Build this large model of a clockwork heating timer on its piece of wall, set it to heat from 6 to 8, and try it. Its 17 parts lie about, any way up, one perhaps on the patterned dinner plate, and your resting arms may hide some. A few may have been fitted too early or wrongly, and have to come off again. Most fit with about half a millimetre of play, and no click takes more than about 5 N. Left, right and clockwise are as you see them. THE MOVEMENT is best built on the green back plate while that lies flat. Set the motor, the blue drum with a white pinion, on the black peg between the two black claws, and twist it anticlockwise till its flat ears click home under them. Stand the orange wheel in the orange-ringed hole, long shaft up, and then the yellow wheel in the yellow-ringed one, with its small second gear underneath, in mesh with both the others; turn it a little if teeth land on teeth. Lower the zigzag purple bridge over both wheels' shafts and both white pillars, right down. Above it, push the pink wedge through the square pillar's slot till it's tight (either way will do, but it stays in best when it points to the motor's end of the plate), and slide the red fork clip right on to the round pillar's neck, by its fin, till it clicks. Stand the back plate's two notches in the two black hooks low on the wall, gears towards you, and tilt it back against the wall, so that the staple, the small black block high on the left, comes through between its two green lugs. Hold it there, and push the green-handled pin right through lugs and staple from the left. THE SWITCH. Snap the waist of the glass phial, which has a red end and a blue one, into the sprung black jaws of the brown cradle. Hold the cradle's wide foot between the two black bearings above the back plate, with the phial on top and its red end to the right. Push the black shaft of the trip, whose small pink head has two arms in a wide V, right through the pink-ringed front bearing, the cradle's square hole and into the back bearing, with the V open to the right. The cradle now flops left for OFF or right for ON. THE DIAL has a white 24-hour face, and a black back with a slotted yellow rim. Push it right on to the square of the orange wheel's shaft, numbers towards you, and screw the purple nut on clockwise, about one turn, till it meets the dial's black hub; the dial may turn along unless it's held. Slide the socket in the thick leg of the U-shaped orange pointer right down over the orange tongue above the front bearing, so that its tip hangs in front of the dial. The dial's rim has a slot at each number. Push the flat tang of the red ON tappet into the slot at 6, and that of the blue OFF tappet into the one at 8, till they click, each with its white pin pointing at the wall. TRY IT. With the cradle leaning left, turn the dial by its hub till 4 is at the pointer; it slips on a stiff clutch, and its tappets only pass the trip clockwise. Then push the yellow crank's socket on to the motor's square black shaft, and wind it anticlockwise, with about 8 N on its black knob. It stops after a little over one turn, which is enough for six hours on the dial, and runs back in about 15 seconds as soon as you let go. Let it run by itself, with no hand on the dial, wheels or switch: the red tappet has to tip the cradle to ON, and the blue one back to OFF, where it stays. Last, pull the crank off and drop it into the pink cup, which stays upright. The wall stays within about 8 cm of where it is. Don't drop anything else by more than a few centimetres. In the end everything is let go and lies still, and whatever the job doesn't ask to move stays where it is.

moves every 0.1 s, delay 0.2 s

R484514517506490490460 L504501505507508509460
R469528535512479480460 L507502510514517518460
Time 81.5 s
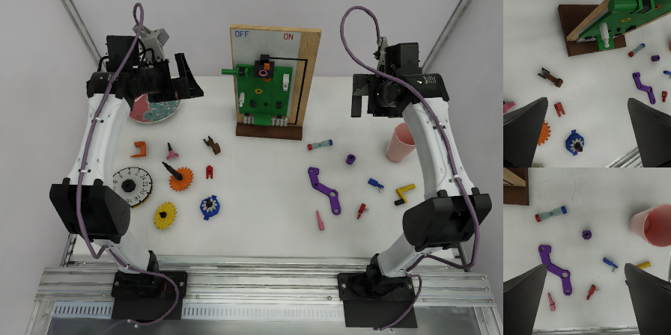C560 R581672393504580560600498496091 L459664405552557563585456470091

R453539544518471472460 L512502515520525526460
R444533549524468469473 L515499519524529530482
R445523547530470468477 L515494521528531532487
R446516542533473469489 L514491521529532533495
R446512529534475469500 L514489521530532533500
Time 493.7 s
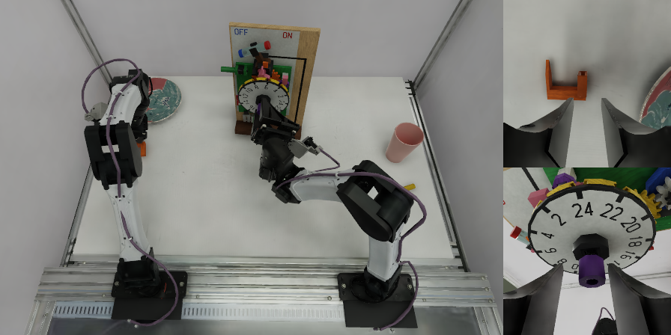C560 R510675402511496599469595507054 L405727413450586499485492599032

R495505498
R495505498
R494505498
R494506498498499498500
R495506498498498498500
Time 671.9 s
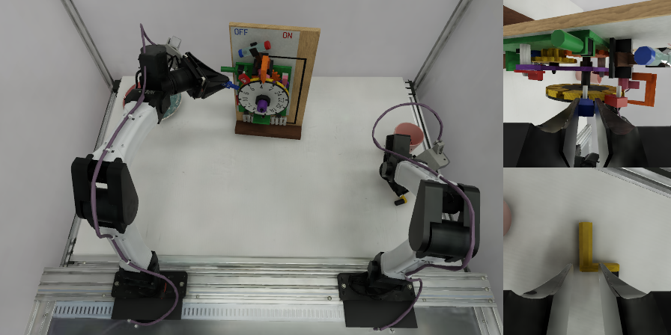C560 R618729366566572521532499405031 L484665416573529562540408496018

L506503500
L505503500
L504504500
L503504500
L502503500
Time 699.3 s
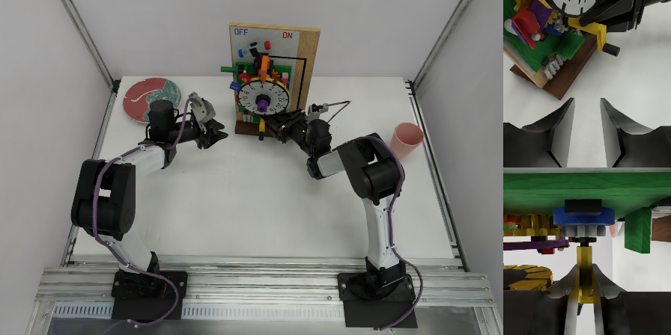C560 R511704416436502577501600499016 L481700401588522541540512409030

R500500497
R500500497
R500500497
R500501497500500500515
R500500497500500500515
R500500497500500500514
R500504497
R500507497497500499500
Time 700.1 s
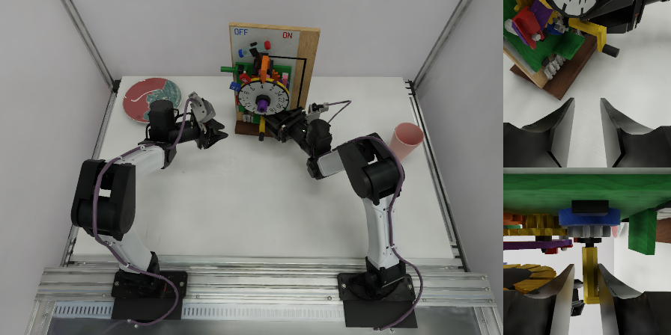C560 R511702416436499577500600501030 L481700401588522541540512409030

R500507497497500499500
R500507497497500499500
R507507492497501499500
R515507487498502499500
R520505482499504500500
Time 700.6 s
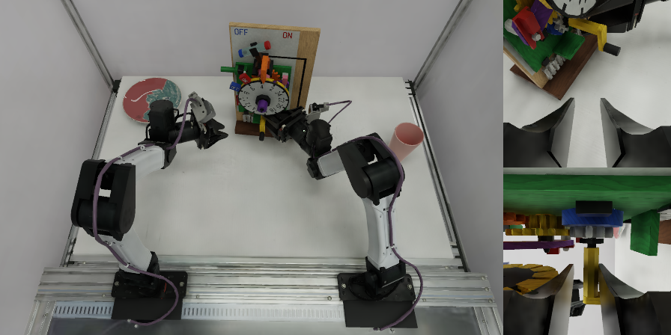C560 R511703416437499577500600501030 L481700401588522541540512409030

R523495483502505501500
R517498481502513501508
R509501479503520502508
R500506476503529502506
R491509472504533503500
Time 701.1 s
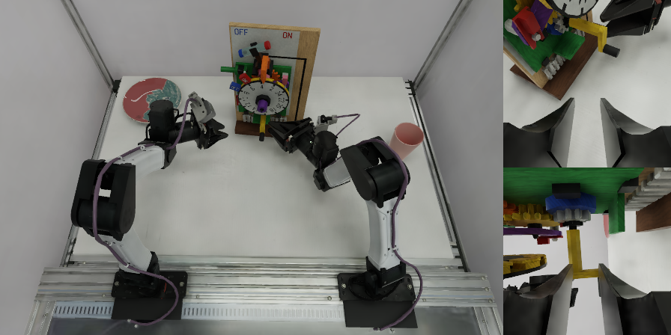C560 R518708409443504582502600497034 L481700401588522541540512409030

R490506480504531503500
R498507492503529502500
R504512506500522501500
R503513514498516500500
R495509518499509499500
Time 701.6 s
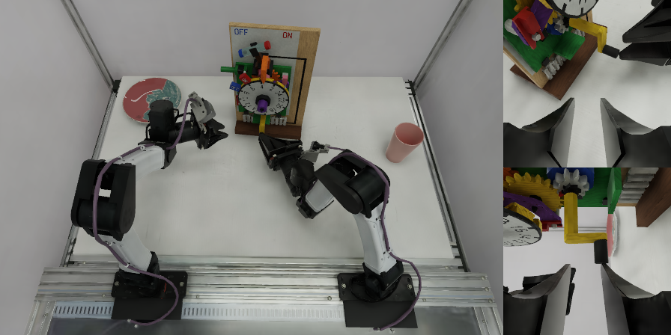C560 R511710399472499596499600501037 L481700401588522541540512409030

R488509517498505499500
R491507517499504499500
R494507511
R498512505497501498500
R498511504498500498500
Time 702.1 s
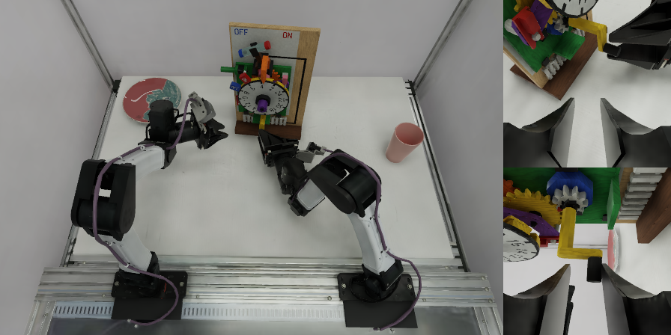C560 R510709404479497598498600502037 L481700401588522541540512409030

R497511503498500498500
R497511503498500498500
R497511502497500498500
R499510501497500498500
R499507500
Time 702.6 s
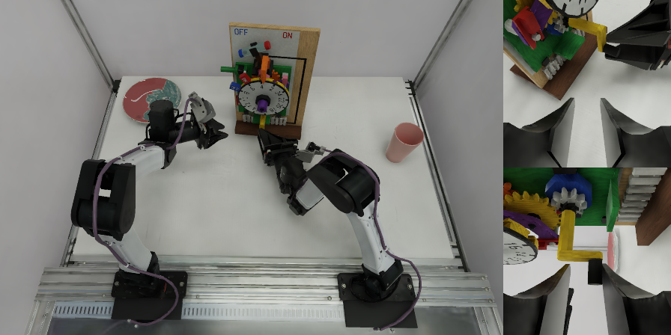C560 R509710404480497598498600502037 L481700401588522541540512409030

R499505500
R499504500
R500502500
hold
hold
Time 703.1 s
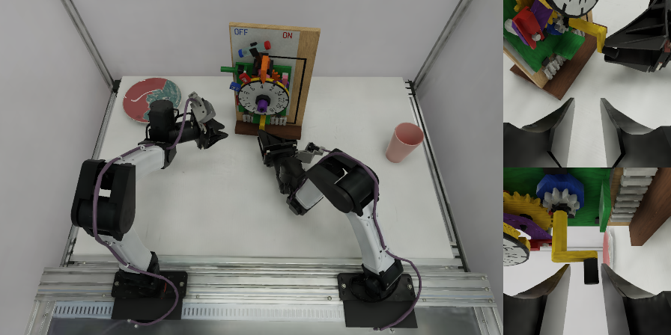C560 R509712405480500598500600500037 L481700401588522541540512409030

hold
hold
R500501500501500501484
R500502501501500501484
R500502501501500501489
R500498501
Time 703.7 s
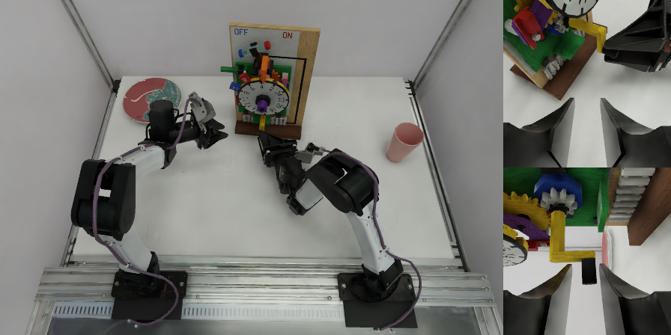C560 R509713405480501598501600499022 L481700401588522541540512409030

R499494500
R499495500
R499495500
R500496500
R500497500
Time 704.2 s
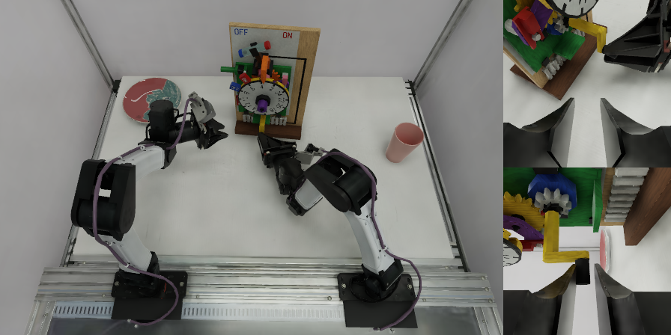C560 R509714405480501598501600499022 L481700401588522541540512409030

hold
hold
hold
R500500500499499499478
R500501500499500499478
